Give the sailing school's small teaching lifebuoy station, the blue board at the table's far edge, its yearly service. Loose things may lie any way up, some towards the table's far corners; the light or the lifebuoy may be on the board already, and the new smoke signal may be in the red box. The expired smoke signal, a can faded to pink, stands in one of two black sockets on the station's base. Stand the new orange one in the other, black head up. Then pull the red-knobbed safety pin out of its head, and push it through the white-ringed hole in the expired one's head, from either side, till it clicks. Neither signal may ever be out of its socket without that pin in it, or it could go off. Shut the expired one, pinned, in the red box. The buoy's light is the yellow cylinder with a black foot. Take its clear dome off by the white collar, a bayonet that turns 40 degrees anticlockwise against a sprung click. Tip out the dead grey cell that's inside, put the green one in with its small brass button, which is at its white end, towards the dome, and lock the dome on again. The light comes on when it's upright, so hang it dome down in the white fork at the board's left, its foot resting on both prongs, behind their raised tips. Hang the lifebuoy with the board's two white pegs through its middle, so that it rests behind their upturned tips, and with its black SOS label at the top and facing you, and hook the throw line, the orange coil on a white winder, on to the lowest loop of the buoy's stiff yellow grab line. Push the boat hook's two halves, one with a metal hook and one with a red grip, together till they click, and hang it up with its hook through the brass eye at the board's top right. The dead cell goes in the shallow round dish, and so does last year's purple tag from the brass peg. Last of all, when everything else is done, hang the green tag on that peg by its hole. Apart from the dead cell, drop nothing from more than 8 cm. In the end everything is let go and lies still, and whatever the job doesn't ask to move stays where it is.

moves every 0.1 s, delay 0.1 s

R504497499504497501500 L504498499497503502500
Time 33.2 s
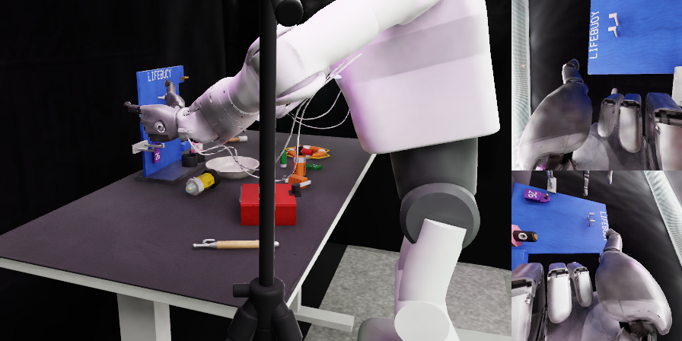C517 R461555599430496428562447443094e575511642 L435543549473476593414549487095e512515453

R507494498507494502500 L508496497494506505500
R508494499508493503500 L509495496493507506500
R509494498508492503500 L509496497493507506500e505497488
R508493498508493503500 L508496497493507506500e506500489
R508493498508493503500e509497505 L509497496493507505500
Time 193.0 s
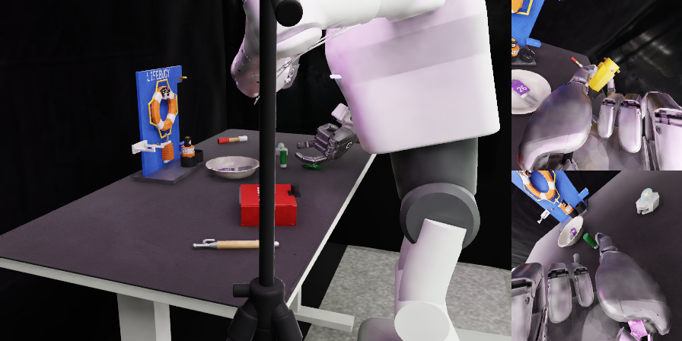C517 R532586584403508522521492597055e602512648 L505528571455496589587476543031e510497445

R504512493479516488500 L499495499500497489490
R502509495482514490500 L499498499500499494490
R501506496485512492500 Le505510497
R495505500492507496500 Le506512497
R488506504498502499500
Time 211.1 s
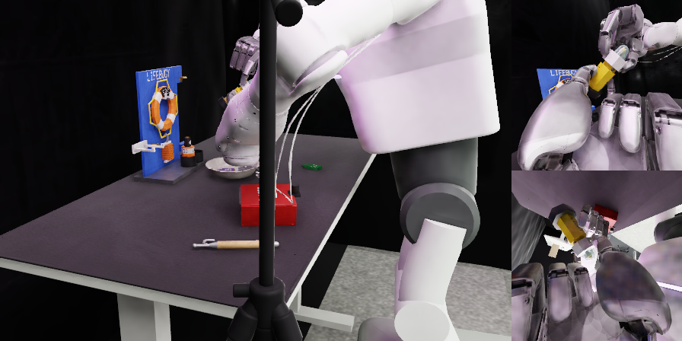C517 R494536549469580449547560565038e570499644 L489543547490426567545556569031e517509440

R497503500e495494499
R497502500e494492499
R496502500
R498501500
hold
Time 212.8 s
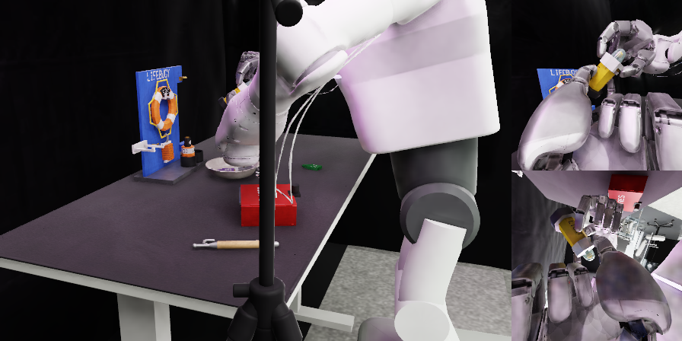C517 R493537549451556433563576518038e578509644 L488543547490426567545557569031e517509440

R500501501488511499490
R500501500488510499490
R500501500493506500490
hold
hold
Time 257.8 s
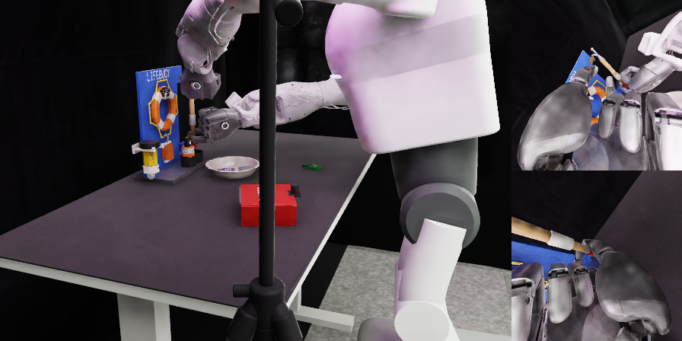C517 R451578609420517557559503581009e577540617 L459535580500501600513599499026e499478469

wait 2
R500494500
R500489500
R500488500
R500488499
R501493495
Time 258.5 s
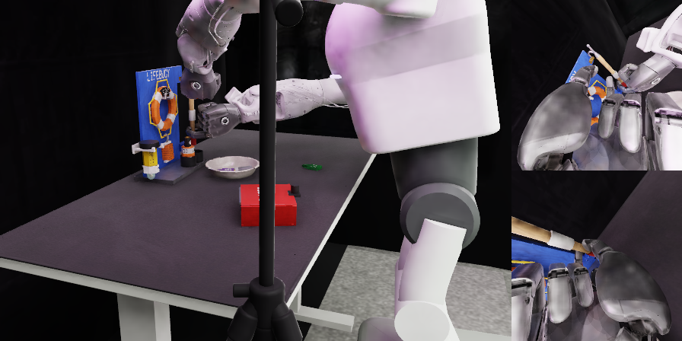C517 R451573608420517557559503581009e577540617 L459535580500501600513599499026e499478469

R502498491
R501500494
hold
hold
hold
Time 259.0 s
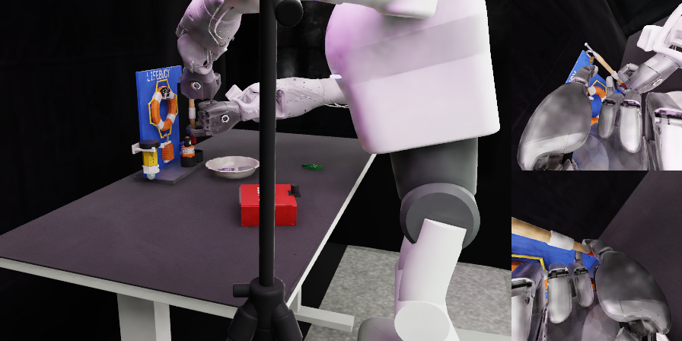C517 R452573606420517557559503581009e578540617 L459535580500501600513599499026e499478469

R500502500
R500503499
R500503499
R500503499
R500503499
R500503500
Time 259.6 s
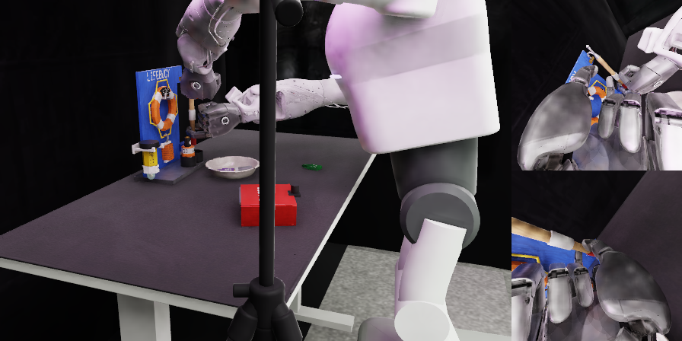C517 R452574605420517558559503581009e577541616 L459535580500501600513599499026e499478469

R500503500
R500503500
R500503500
R500504499
R499504499
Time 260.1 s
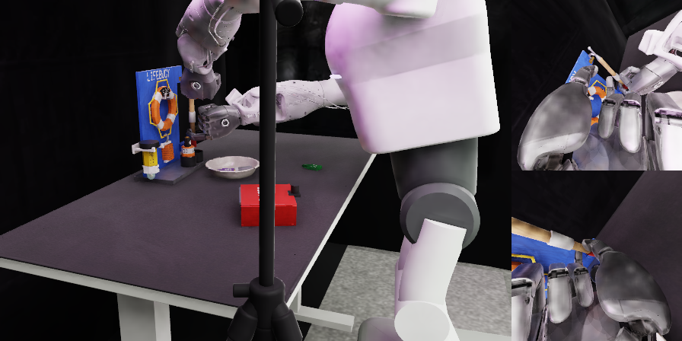C517 R452576606420517558559503581009e577541616 L459535580500501600513599499027e499478469

R500503500
R500503500
R500503500
R500503499
R500503499
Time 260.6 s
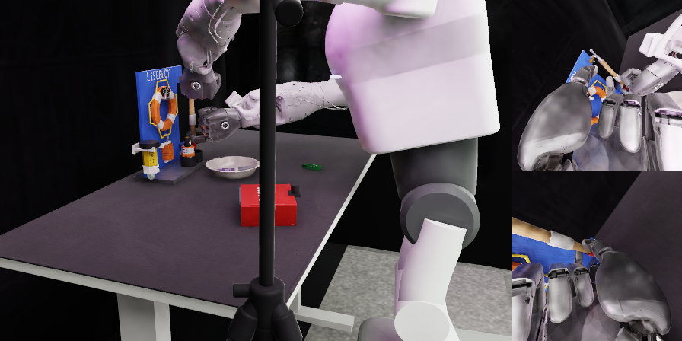C517 R452578606420517558559503581009e577541615 L459535580500501600513599499027e499478469

R500502499
hold
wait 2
R500500500500501500523
R500500500500501500523
R500500500500500500514
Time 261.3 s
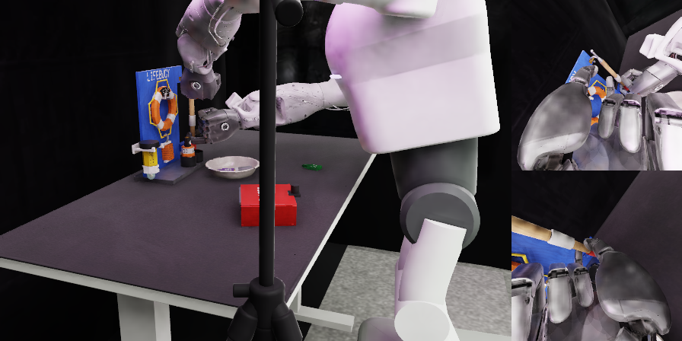C517 R451578605420517558559503580025e578541615 L459535580500501600513599499027e499478469

hold
R511498492
R523495484
R523496483509498500500
R519497485518496501500
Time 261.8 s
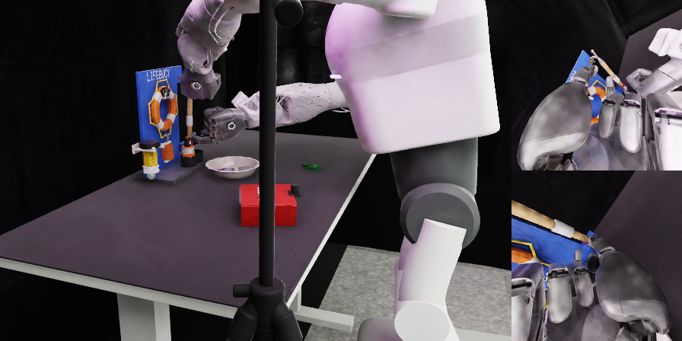C517 R459577600419513558558499581027e582542617 L459535580500501600513599499027e499478469

R513495489525494504500
R509493494530493506500
R510488495531493508500
R512486494531493509500
R513485493530492511500
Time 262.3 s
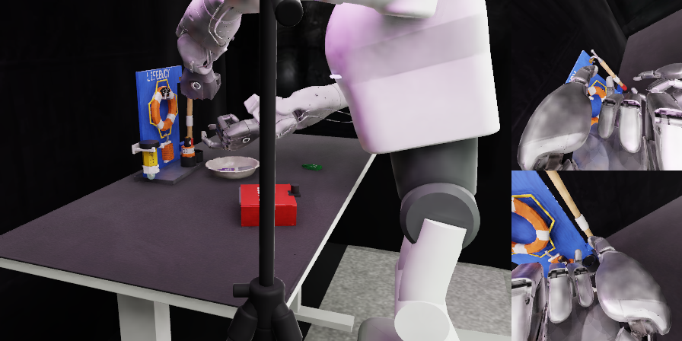C517 R465572595414474543550460577027e585540622 L459535580500501600513599499027e499478469

R514484493529491512500
R516485492529491512500
R517485490529490513500
R518487490529489513500
R519488490528489512500
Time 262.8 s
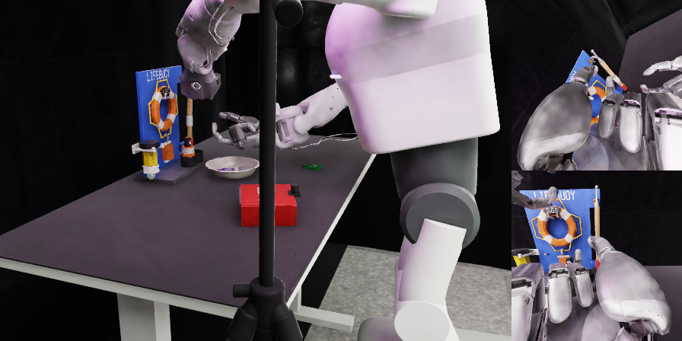C517 R474564590420440500550434555027e587534629 L459535580500501600513599499027e499478469

R520490490528489512500
R519492491528489513500
R520494492528488513500
R520495492528488513500
R520497494528488513500e508490510
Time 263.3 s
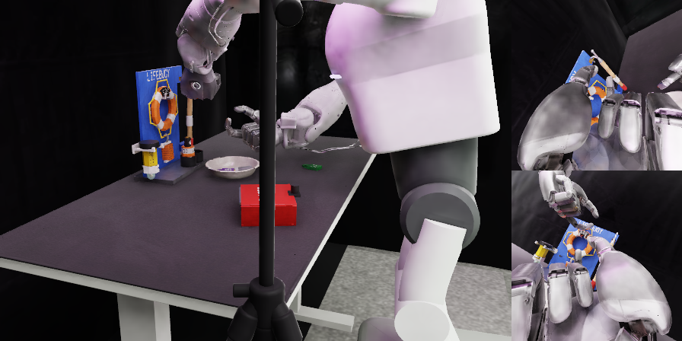C517 R485560584442436449559424528027e589527637 L459535580500501600513599499027e499478469

R521499495528488513500e509490510
R522502495528487513500
R521502496527487513500
R522503498527487513500
R522503499527487514500
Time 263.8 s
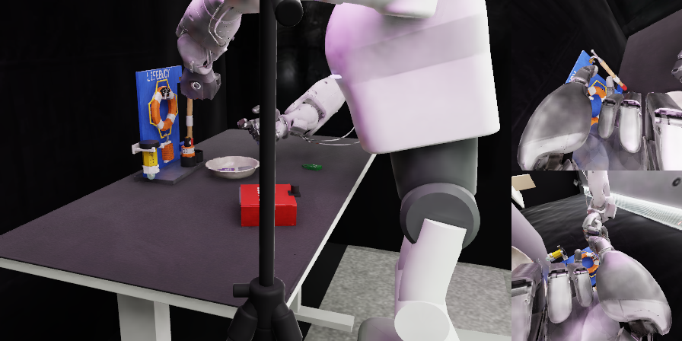C517 R497561581474465410574432505027e592520642 L459535580500501600513599499027e499478469

R522504500527486514500
R523506500526485514500
R523506501525485514500e509489507
R524507502525484515500e511489506
R525510502525484514500
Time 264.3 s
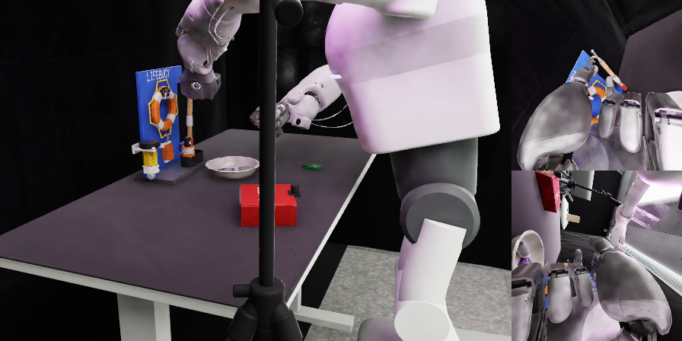C517 R511564581507512401589455500027e596512647 L459535580500501600513599499027e499478469

R525509502525483514500
R525509503524482515500
R525510504523482515500
R525511503523482515500
R525511503523482515500
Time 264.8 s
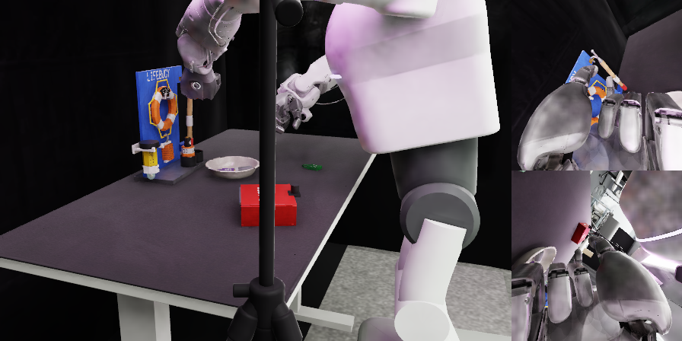C517 R525570582527560424596479518027e599505650 L459535580500501600513599499027e499478469

R524512503523481515500
R522512503522481515500
R520512502522482516500
R519512501522482517500
R516511501521482517500
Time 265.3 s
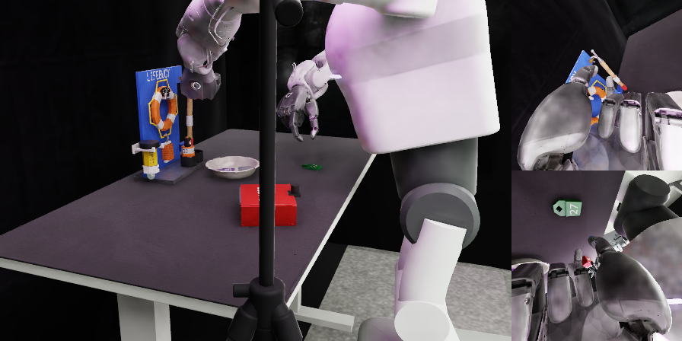C517 R538577583523592469588494547027e603500652 L459535580500501600513599499027e499478469

R513511500520483517500
R509509500516486515500
R506507501513488513500
R503512501509493509500
R501516500504497504500
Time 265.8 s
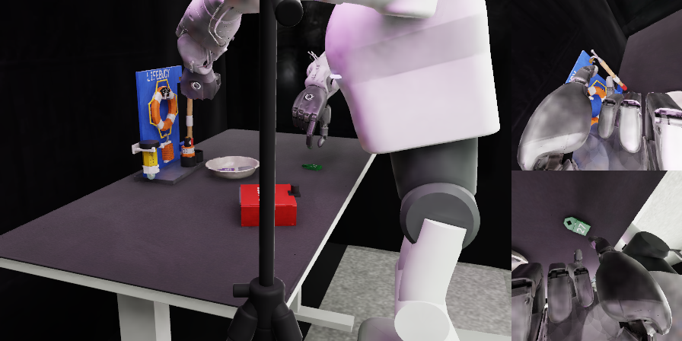C517 R542583583501600500575500566027e605498652 L459535580500501600513599499027e499478469

R500509500
Re496497501
Re496496501
hold
hold
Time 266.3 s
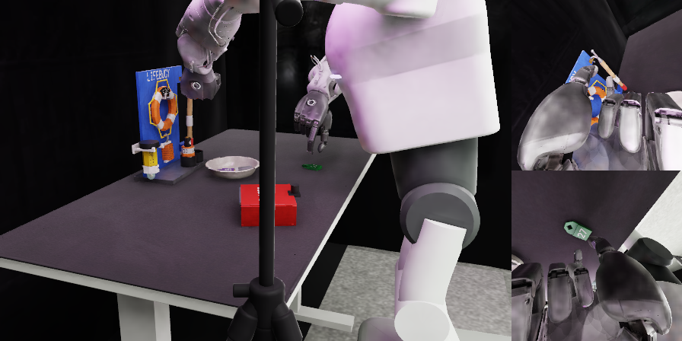C517 R542586583500600501574500567027e604498652 L459535580500501600513599499027e499478469

hold
hold
hold
R500511499500500498515
R499522499501500497515
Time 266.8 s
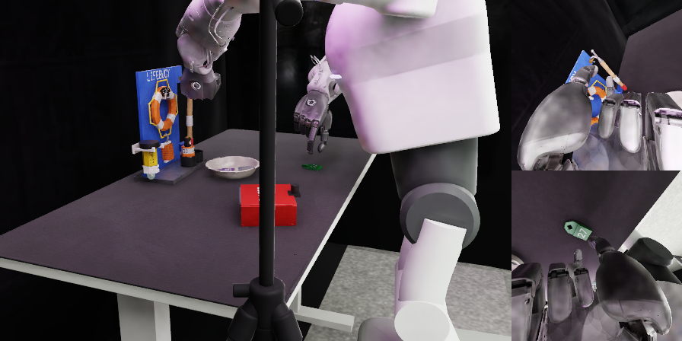C517 R542588584501600501575499567034e603499652 L459535580500501600513599499027e499478469

R500522499501500499507
R501520500
R501511500e491500499
R500502499e493496501
R498499500
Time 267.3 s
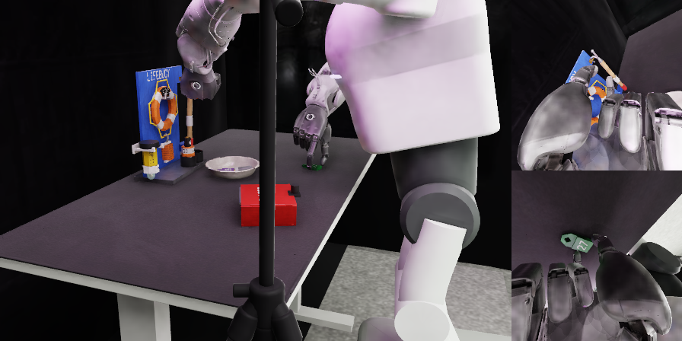C517 R542595583502600502575497567041e598502651 L459535580500501600513599499027e499478469

hold
hold
R500500500500500500493
R500501500500500500493
R500502500
R500502500
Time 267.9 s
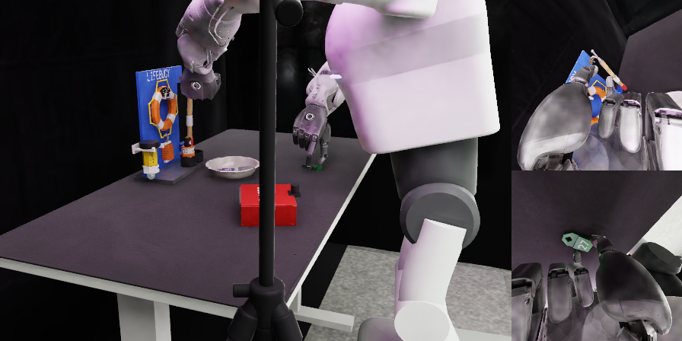C517 R542596583502600502575497567036e597502651 L459535580500501600513599499027e499478469

R500502500e491494501
R500502500e490493501
R499502501
R500502501
R500500500
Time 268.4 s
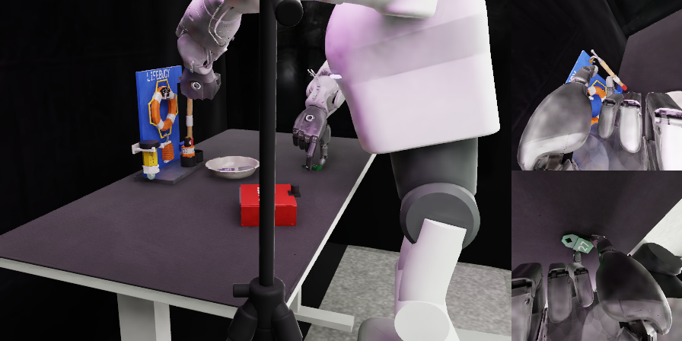C517 R542596583502600502574498567036e595500651 L459535580500501600513599499027e499478469

hold
R500500501
hold
R500500500500500500465
R500500500500500500465
R500500500500500500476
R500500500500500500476
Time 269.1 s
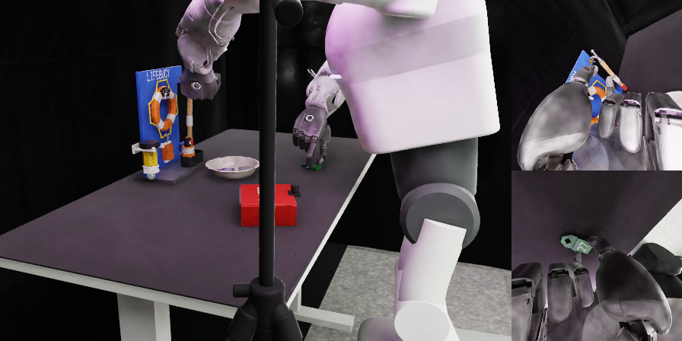C517 R542597583502600502575497567028e594500651 L459535580500501600513599499027e499477469

R500500500500500500476
hold
R498487499 L495504493498503505500
R496475499501500500490 L490508485496505511500
R474478492505499505490 L484513477493507517500
R453485484508498510490 L480516472491510521500
R445488480509496514490e450497489 L479515468491511523500
R443488481509495516490e446492485 L478515466491512525500
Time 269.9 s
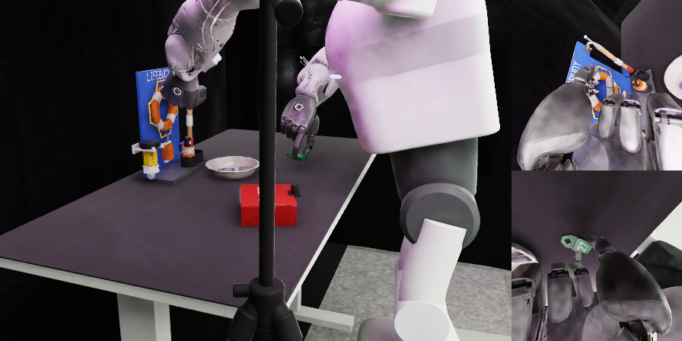C517 R525587578488599512573500569027e585499649 L450542567513517598478597486027e500475467

R441487482510495517490 L477517466490512525500e502492497
R442487481510495517490 L478518466490512524500e501494499
R442487481509495517490 L479516468490511523500
R443488482509495517490e453483471 L478517470490510522500
R442489482509495518490e453481465 L481514476491509519500
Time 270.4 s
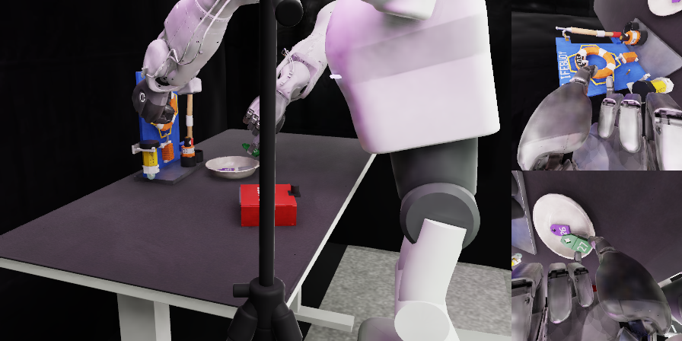C517 R493581569456586528565509575027e560496636 L437550549519544588434572479027e500473466

R440491483509496518490 L486511481493507516500
R441493483509496518490 L490508485495505512500
R441494483509495518490e465489452 L493507488496504508500
R442494483509494519490 L496503494498503505500
R445494484509493520490
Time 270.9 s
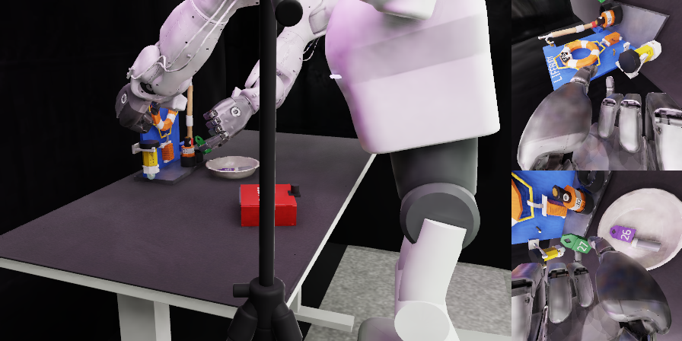C517 R460577562427559536554517582027e541491615 L432554542518555582419555480027e500474466

R456501489508493517490e482506453
R464506495508494515490
R475509499504497508490
R484511501
R492506502e498504488
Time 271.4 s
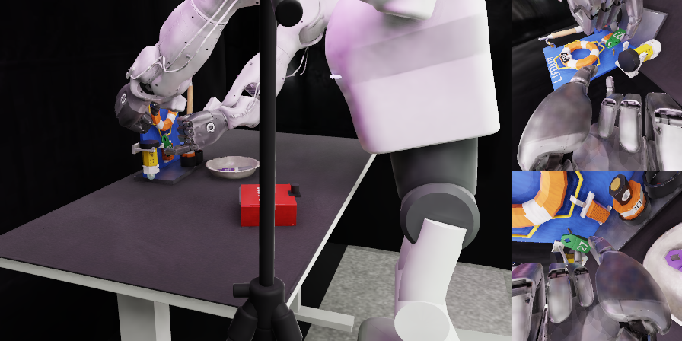C517 R441579560415538535544519588027e534496597 L432554542518555582419555481027e500474466

R499502499e498497492
hold
hold
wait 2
R499501500
R498502500500498500490
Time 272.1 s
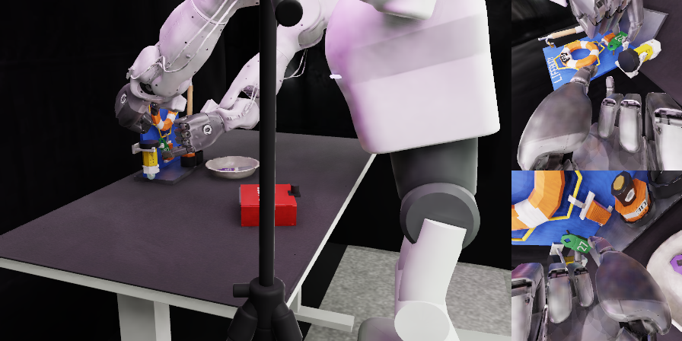C517 R441580560414538535544518588027e534497595 L432554542518555582419555481027e500474466

R498503500
R498502501
R498502500
R498502500500499501490e499500493
R498503501e499500492
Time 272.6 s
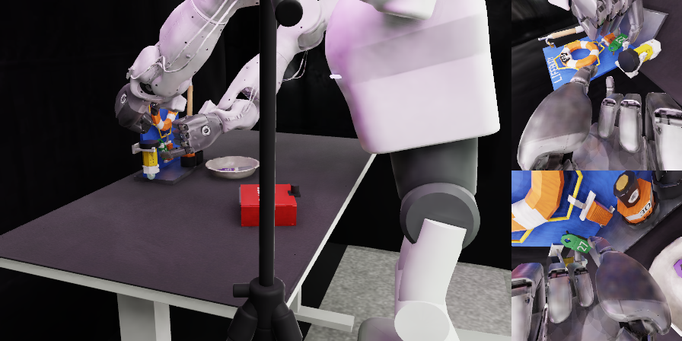C517 R440582561414538533542519589027e534498594 L432554542518555582419555481027e500474466

R497501500
R498501500
R497502501
R497502501
R499502500
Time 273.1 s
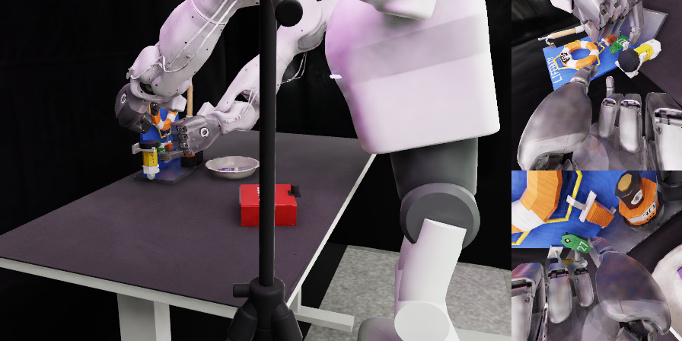C517 R438582561413538532542519589027e534499592 L432554542518555582419555481027e500474466

R498502501
R497502501
R497502501
R498502500
hold
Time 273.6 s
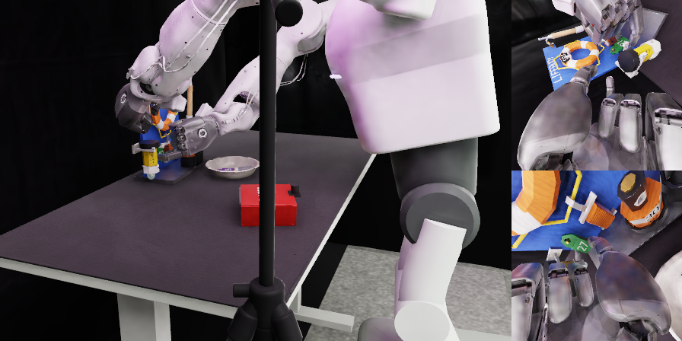C517 R437583561413538533542519589027e534501591 L432554542518555582419555481027e500474466

hold
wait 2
R499501501500500499490
R498501502500500498490
hold
hold
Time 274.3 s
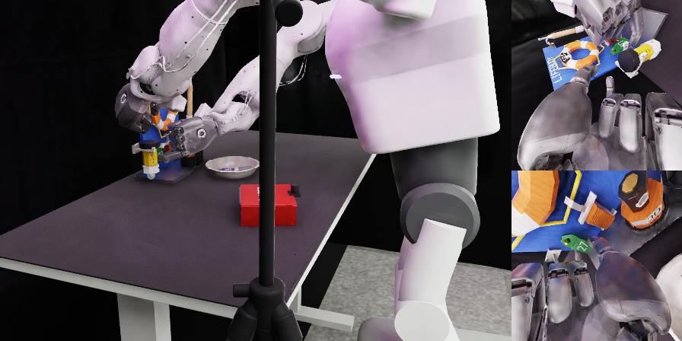C517 R437583561414539532542518589027e535501591 L432554542518555582419555481027e501473464

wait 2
R500500500500500500518 L508494492
R500500500500500500518 L517488484500500499500
R500500500500500500515 L520484479
L522483477
R509496496 L517485482
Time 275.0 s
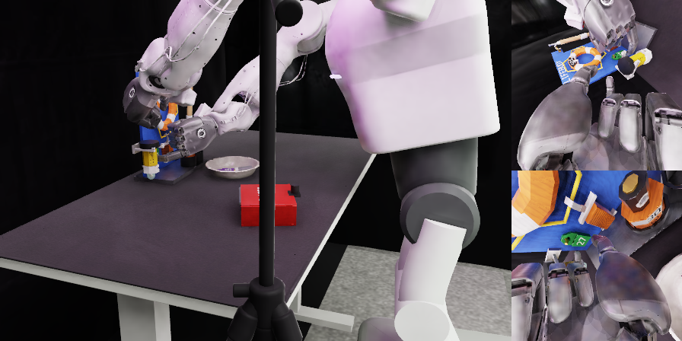C517 R436583561414539532542518589039e534499592 L441549534519555581419556481027e504468456

R519492493 L512489487
R524488493498501497500 L506495493
R527486493497503495500 L500498498
R531482490500503495500
R533479488503503495500
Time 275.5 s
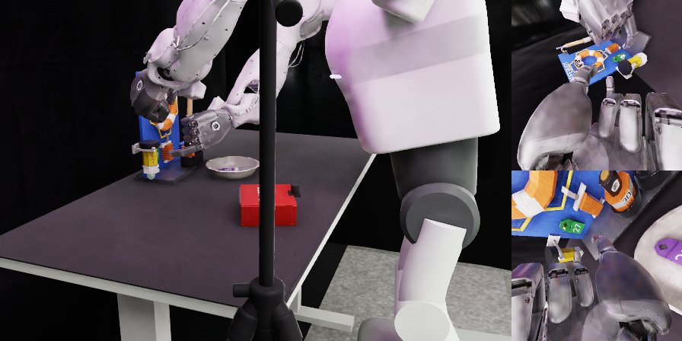C517 R451577556418546534546516587039e534488597 L444546531518555582419556481027e508464450

R529481490502501500500
R525485492501498504500e504493517
R520490495500497506500e505503519
R514494499499497507500
R507498499500498504500
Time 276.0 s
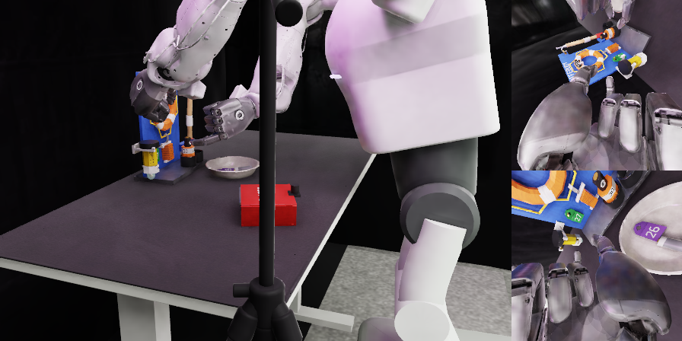C517 R464570553414540533542518589039e535481602 L444546531518555582419556481027e508464450

hold
hold
hold
hold
hold
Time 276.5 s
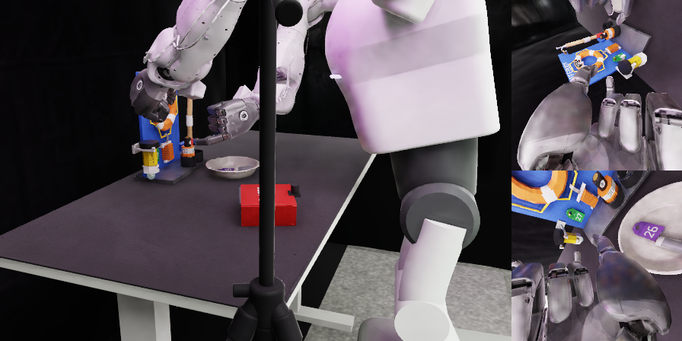C517 R464570553414539533542518589039e535482604 L444546531518555582419556481027e508464450

hold
hold
hold
hold
hold
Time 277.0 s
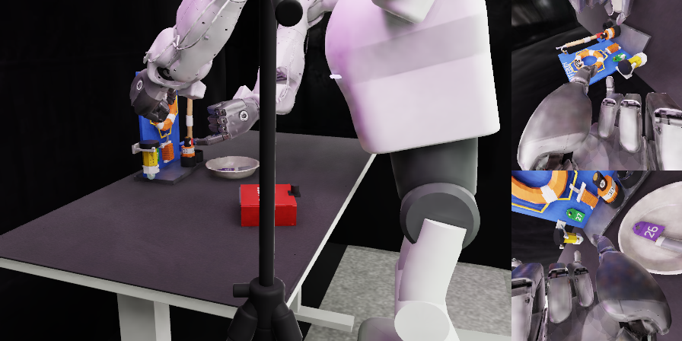C517 R464570553414539533542518589039e535482604 L444546531518555582419556481027e508464450

hold
hold
hold
hold
hold
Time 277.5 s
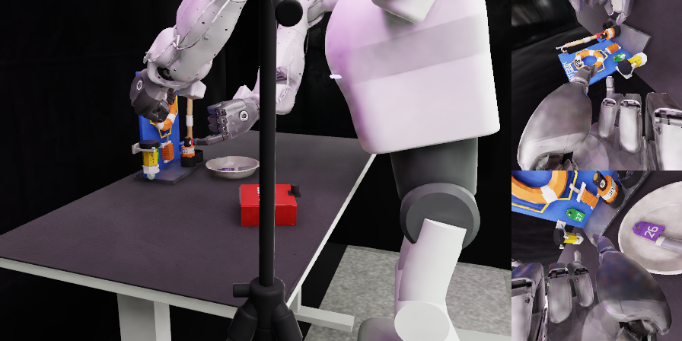C517 R464570553414539533542518589039e535482604 L444546531518555582419556481027e508464450

done
